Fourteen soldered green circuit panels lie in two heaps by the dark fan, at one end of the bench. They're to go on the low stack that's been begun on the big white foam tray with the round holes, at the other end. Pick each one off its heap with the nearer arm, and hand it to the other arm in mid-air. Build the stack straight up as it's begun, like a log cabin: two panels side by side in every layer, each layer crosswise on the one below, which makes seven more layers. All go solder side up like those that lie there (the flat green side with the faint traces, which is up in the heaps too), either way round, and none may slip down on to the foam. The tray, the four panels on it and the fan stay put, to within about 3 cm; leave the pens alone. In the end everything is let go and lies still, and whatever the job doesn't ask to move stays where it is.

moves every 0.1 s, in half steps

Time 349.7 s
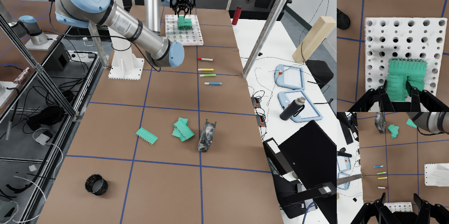C555 R523632526512599504402512515087 L535720703494599489600507504060

R532640453503542504500
R533664441503548506500
R529686428505556505500
R524704410505560507500
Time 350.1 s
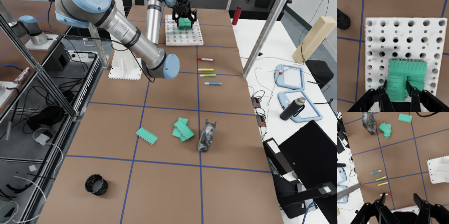C555 R527650519511599503406509534087 L535720703494599489600507504060

R516720393505566507500
R504732376503572508500
R499680399503556506500
R487684385503558506500
